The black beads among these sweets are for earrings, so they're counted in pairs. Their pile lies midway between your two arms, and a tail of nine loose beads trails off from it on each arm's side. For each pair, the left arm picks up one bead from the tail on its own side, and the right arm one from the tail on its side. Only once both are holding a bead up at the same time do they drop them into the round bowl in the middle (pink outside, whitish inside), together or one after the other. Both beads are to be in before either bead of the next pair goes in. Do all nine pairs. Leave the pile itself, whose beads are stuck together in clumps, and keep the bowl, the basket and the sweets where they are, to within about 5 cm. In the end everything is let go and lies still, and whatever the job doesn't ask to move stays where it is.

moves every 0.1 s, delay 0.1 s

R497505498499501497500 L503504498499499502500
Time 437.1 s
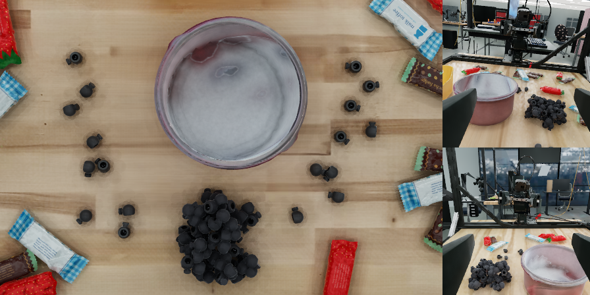C589 R552622242401488498498500600080 L447631239600503503503491400080

R494510497498502495500 L505507496498497505500
R492511496497504492500 L506509495497495508500
R492511497497505490500 L506508496496494509500
R492511496496505489500 L507508496496494509500
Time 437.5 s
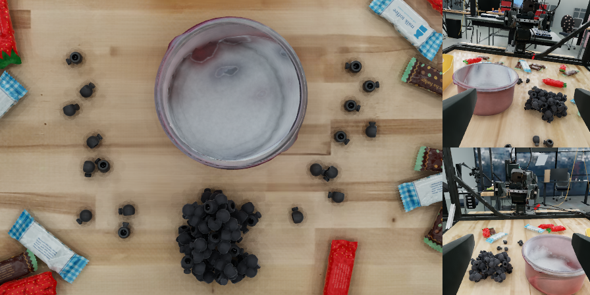C589 R549625240400497502502502600080 L449634237599511507508489401080

R492512497496505489500 L507508495495494509500
R492512496496504489493 L507509495496495510492
R492512497496505489493 L506509496496495510492
R492512496496505489491 L506509495496494510491
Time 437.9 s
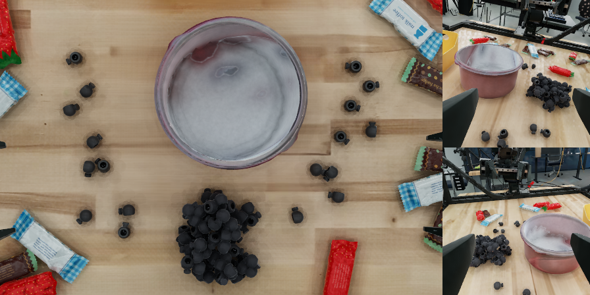C589 R546630239401513508509506599076 L451637235596525513517484403076

R493512496496504489495 L506508495495494509495
R493512497496505488493 L507508495495494510493
R492512496497505488495 L507509495496494510495
R492512496497505489493 L507508495496495510493
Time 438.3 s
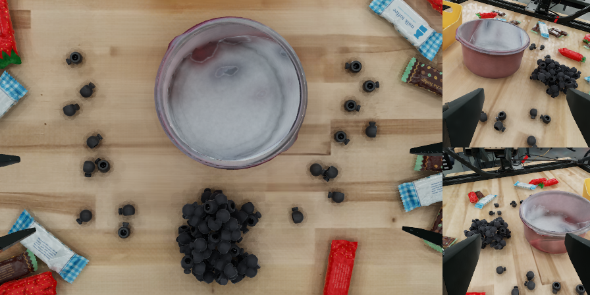C589 R544635237405529513516508598067 L454642233590540519527483405067

R493512496496504489495 L506509496496494510500
R493512496496504489494 L506509495496494510494
R493512496496504489500 L506508494496494509500
R492511496496505489493 L507508495495494509493
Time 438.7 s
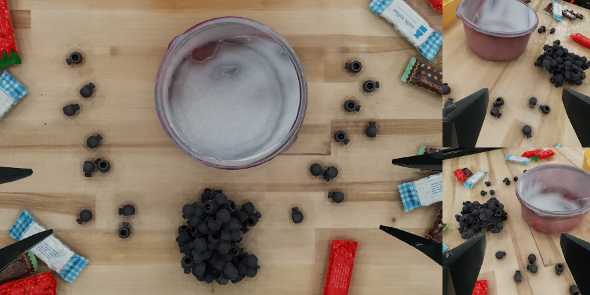C589 R541641235413545518524508597060 L456646231581554523538482409059

R492512496496505489495 L506509495495495510495
R493512495496505489493 L506509494496495510493
R493512496496505489495 L507509494496495510495
R493511496496504489493 L507509495496494510493
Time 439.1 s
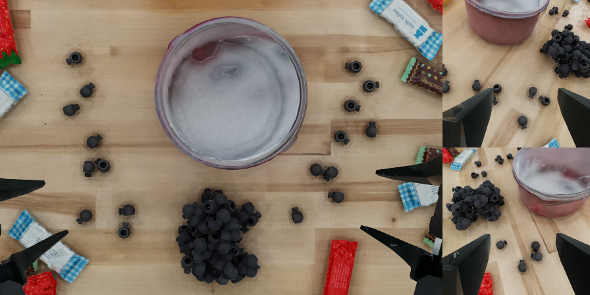C589 R538645234422559521532508594052 L458650229571566526547483413052

R493512496496504489500 L506509495496494510495
R493512496496505489494 L506509494496494510493
R493512496496505489500 L506509495495495510495
R493512495496504488493 L506508495495495509493
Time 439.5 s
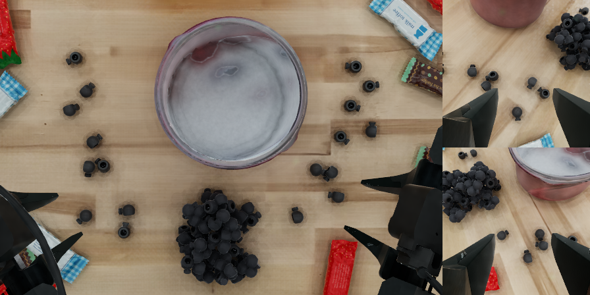C589 R535650232434572523540507592045 L461653227559576527556485419044

R493511495496504488495 L506508494496495510495
R493511495496505489493 L506509494496494510493
R493512496496505489495 L506509494496494510495
R493512496497504489493 L506509495496494510494
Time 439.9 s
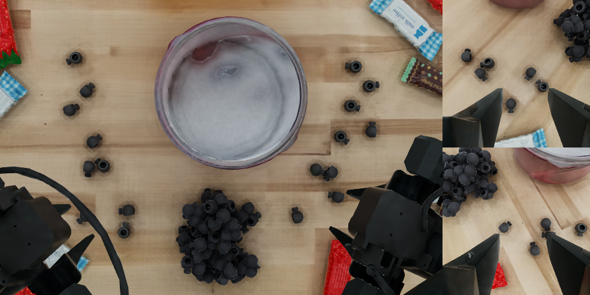C589 R532654230448582523547505588037 L463657225545585526564489424036

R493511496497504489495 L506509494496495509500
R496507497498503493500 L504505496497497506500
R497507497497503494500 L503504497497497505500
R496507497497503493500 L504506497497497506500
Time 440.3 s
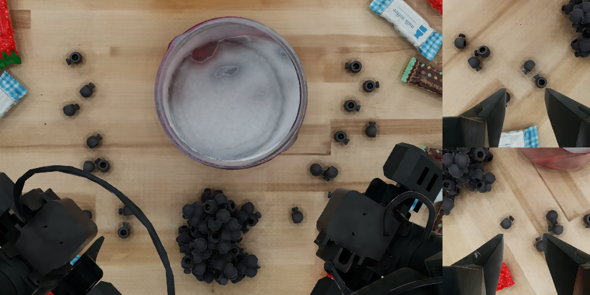C589 R530658229460589523551501586032 L465660223534591525570493429031

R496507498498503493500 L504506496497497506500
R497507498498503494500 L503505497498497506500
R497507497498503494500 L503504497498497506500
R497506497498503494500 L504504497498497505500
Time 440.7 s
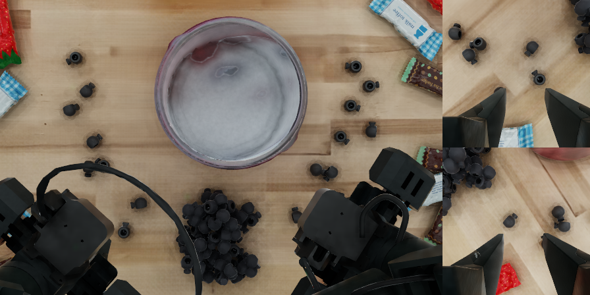C589 R529661228469593521555499584032 L466662222525594523574497432031

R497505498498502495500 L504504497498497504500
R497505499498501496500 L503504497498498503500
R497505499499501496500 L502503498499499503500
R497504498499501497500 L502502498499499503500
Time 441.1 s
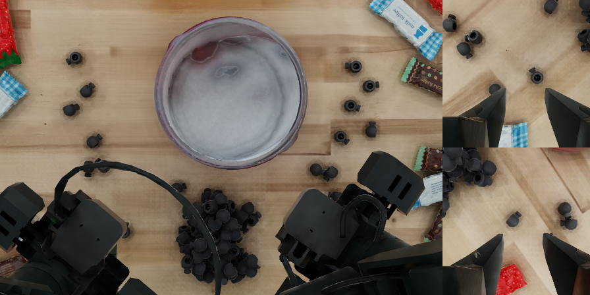C589 R528663227476595520557497582032 L467664220519596521576499435031

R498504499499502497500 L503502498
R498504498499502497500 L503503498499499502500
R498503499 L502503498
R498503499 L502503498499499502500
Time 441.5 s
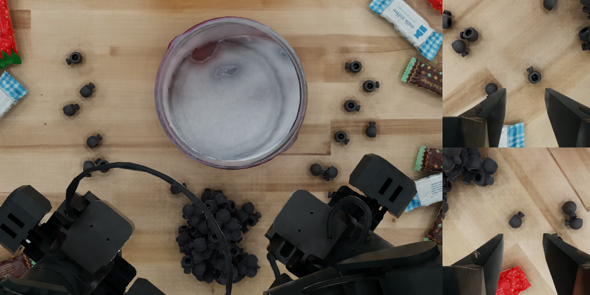C589 R527665226480596519558495581032 L468665220515597520577501436031

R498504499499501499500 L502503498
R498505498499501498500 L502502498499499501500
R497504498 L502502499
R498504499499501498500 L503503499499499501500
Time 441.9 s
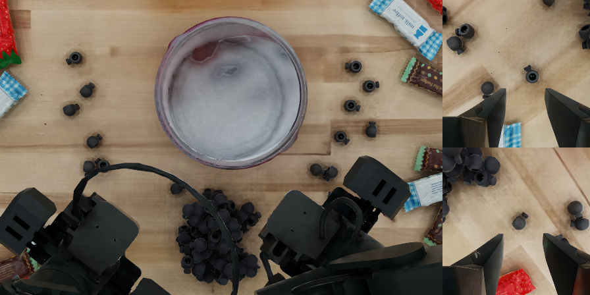C589 R526666226482597519559495581032 L469666219513597519578502437031

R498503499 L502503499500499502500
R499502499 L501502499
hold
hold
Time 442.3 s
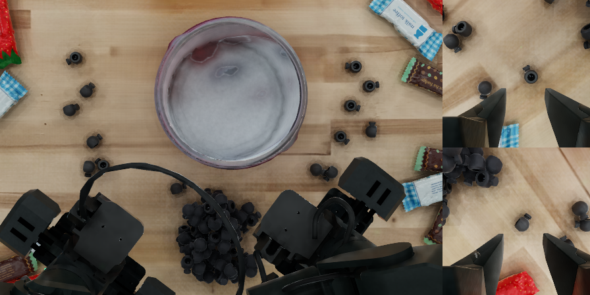C589 R525667225484597518560495580032 L469668219511598519579503438031

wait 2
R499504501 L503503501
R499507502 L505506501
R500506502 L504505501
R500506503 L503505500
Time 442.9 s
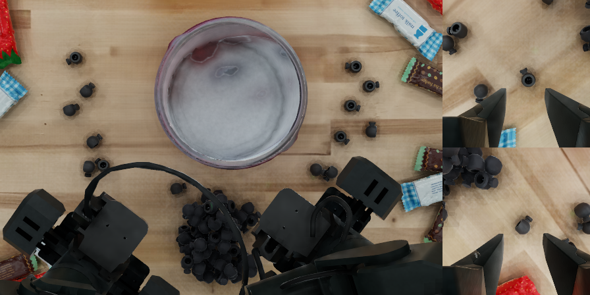C589 R525669226484597518560495580032 L470669219511598519579503439031

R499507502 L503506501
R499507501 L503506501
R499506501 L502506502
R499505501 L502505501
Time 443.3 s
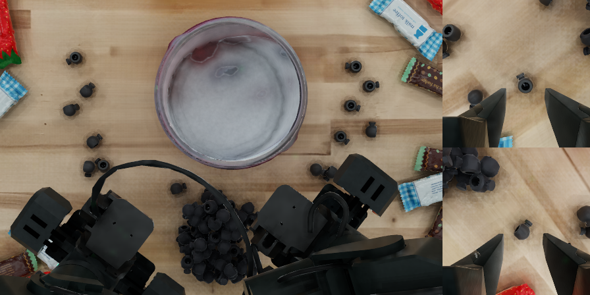C589 R524671226484597518560495580032 L471671219511598519579503439031

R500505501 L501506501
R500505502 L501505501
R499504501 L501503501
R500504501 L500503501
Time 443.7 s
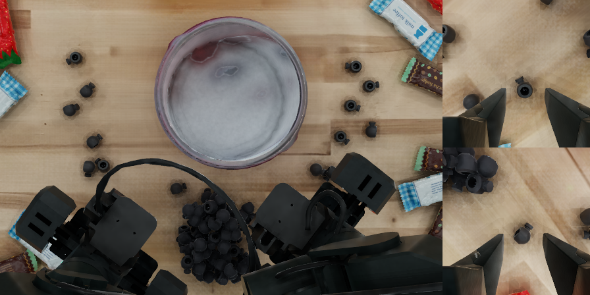C589 R524673227484597518560495580032 L472673220511598519579503439031

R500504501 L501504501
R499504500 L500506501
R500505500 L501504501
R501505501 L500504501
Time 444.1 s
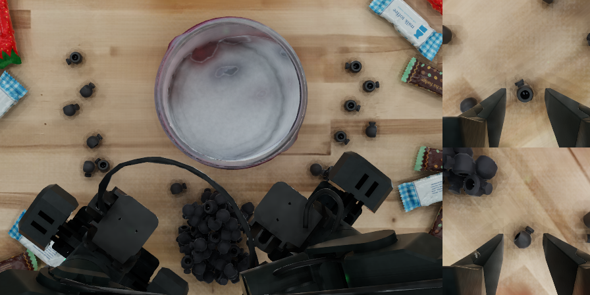C589 R524674227484597518560495580032 L472675220511598519579503439031

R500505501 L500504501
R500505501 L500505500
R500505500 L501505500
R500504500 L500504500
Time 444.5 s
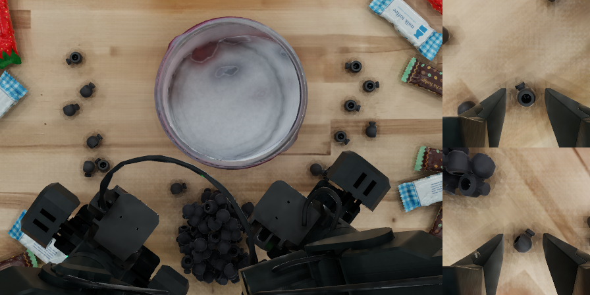C589 R524676227484597518560495580032 L472676220511598519579503439031

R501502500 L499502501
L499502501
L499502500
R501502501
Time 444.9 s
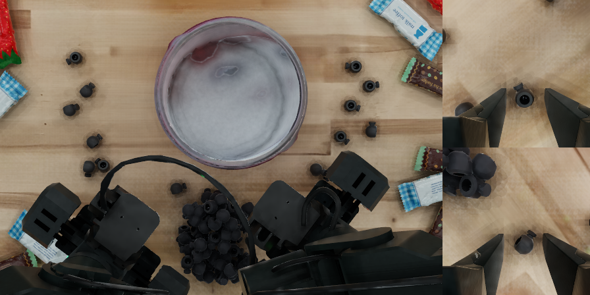C589 R524676227483597518560495580031 L472676220512597519579502438031

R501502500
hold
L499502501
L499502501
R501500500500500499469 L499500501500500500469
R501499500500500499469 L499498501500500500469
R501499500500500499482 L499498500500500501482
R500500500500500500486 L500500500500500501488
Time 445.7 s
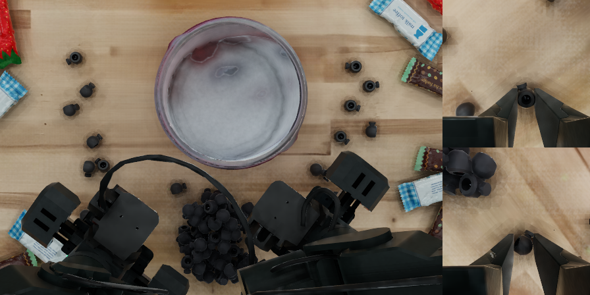C589 R524676227484597518560495580016 L472676220512597519579503439013

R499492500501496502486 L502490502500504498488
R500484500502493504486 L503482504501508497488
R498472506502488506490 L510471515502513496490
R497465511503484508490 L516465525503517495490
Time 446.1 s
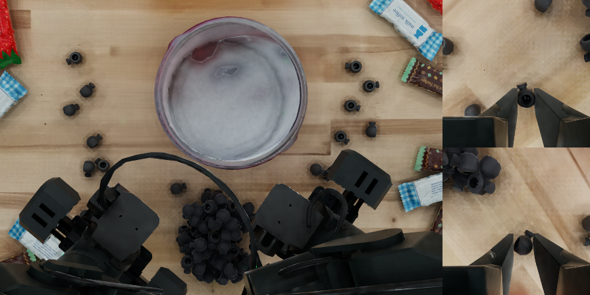C589 R524672227480596518555496584016 L473672222515597518574501433013

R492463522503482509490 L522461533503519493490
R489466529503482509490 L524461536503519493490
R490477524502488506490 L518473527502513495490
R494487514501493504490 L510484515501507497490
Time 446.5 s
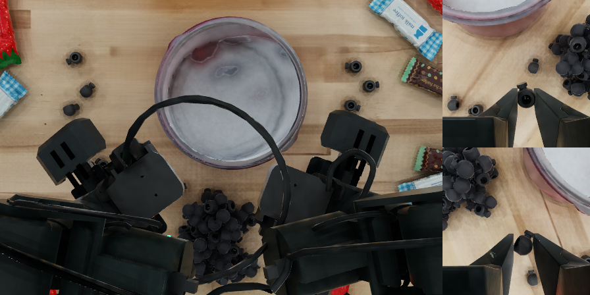C589 R520659236466593514533498594016 L481658234527595516555498417013

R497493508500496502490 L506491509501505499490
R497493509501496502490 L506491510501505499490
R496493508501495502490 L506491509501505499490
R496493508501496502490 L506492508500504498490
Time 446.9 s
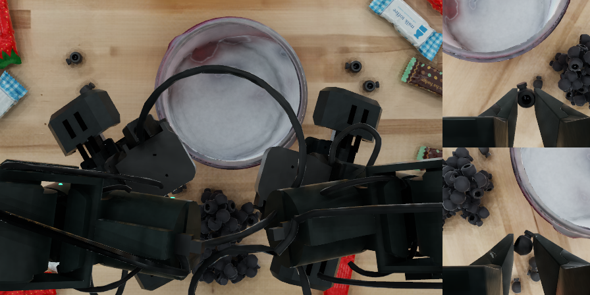C589 R518656240462592512527498596016 L484654239530594515549498413013

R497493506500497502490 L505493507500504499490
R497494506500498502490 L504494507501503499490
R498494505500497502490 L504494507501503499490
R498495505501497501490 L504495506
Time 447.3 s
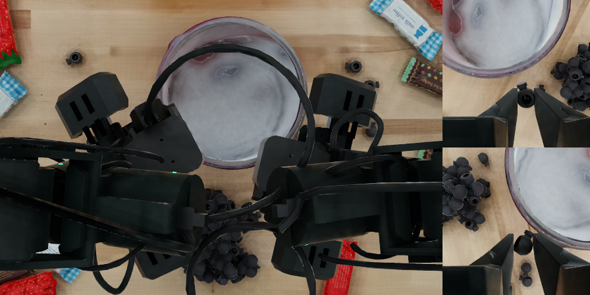C589 R517654242460591511523499597016 L486651241532594514545498411013

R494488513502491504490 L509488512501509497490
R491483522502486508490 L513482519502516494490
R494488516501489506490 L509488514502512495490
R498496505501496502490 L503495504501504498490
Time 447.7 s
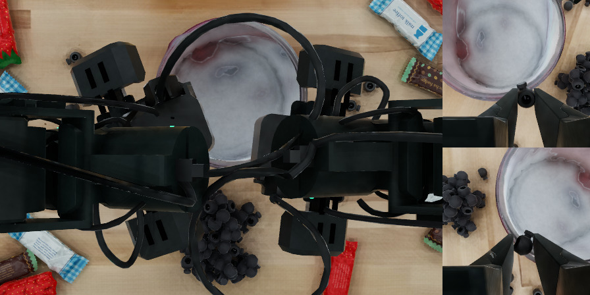C589 R514649248453588506510499600016 L490647247538592510532497405013

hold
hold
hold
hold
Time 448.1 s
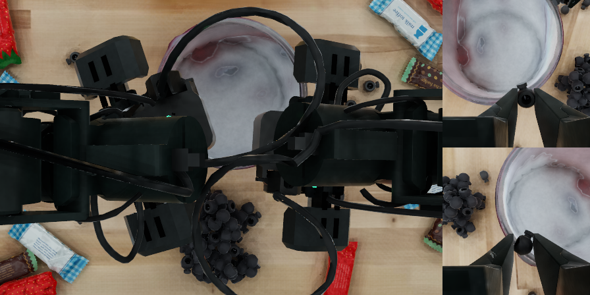C589 R514649248452587505508499600016 L490646247539591510531497405013

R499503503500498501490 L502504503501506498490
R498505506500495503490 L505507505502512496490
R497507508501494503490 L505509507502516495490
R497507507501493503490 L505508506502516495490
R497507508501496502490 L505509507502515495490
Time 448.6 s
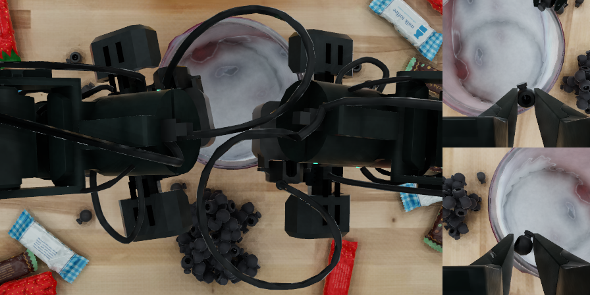C589 R513651250449586503502498600016 L491649249545589505515498401013

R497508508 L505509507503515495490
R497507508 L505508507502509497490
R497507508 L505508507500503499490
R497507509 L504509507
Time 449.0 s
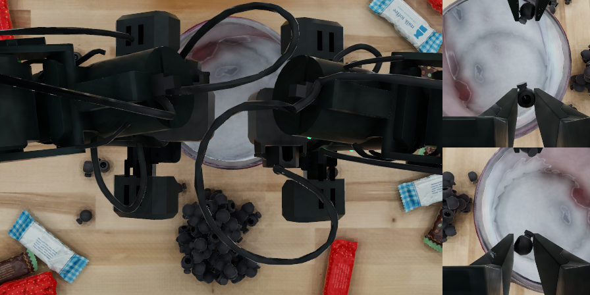C589 R512654254448585502500498600015 L493652252550586499498500400013

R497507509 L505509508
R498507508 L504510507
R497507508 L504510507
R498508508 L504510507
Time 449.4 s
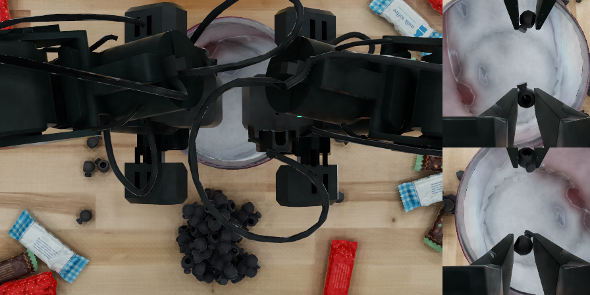C589 R511656257448585501500498600015 L495656255550586499499499400013

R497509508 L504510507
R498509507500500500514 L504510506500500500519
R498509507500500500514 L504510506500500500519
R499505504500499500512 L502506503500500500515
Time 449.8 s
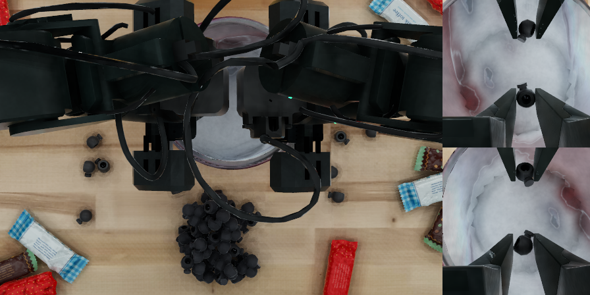C589 R510660260448585501500498600021 L496660258550586499499499400022

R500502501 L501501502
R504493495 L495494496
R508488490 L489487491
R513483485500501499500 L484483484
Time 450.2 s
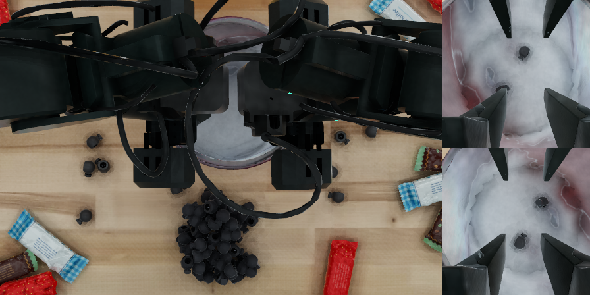C589 R510659259448585501499499600028 L496659258550586498499499400030

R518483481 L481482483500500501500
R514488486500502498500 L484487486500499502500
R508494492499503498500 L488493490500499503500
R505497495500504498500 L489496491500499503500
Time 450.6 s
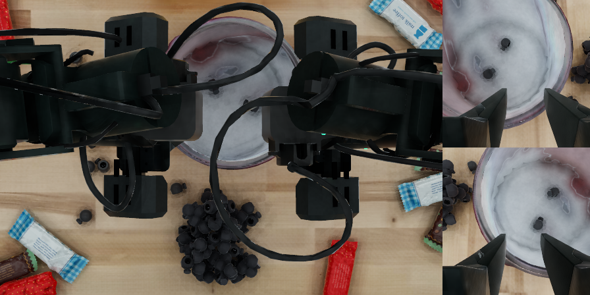C589 R516653253449586501501499600028 L489653252549587499499499400030

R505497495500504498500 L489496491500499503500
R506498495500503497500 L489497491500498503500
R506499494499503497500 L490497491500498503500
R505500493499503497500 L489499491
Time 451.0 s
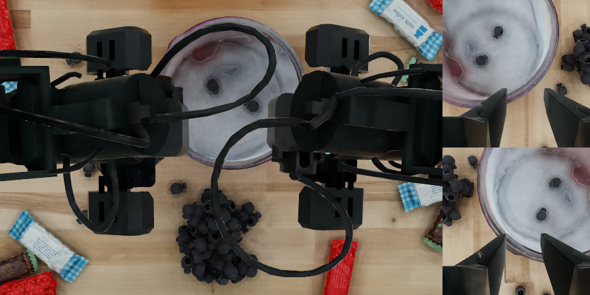C589 R518653251453588504505499600028 L485652248545589500501499400030

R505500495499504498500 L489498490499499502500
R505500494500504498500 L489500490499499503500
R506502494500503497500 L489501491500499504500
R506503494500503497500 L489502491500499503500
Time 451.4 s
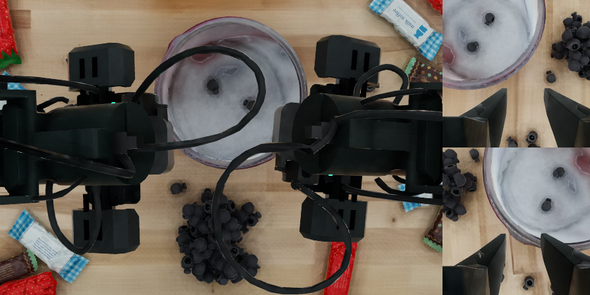C589 R520653249456590506510499599028 L481651244542591500502499400030

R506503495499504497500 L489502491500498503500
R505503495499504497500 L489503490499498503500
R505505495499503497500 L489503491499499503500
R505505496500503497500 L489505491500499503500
